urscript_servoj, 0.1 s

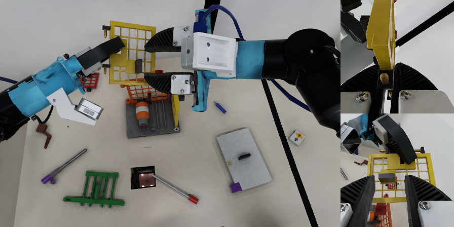R joints 8 93 -86 70 61 -112, 386 -22 333, 33 88 -33, 87 -15 47, 39. L joints -9 95 -71 75 -53 59, 433 42 333, 53 -85 -1, 48 32 -82, 8. Camera 119 -21 686, 41 -5 -91, -13 -99 0
servoj([0.1387, 1.6195, -1.4961, 1.2184, 1.0703, -1.9619]) # right
rq_move(154) # right
servoj([-0.1488, 1.6621, -1.2398, 1.3094, -0.9249, 1.0341]) # left
rq_move(234) # left

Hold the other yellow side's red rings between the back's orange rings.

servoj([0.1151, 1.6062, -1.4832, 1.2153, 1.1054, -1.9652]) # right
rq_move(146) # right
rq_move(255) # left
